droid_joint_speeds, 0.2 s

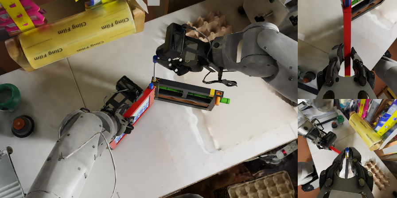R joints 69 -39 -54 -96 30 -31 26, 507 -156 317, 46 74 -48, 85 -52 1, 11. L joints 114 92 -118 -98 -56 -21 -17, 444 -32 151, 25 -45 -86, -88 -47 -1, 19. Camera 200 2 1063, 28 -12 -95, -39 -92 0

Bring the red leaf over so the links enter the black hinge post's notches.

[-0.04, 0.03, -0.02, -0.05, -0.09, 0.03, -0.08, 1.00, 0.00, 0.00, 0.00, 0.00, 0.00, 0.00, 0.00, 0.96]
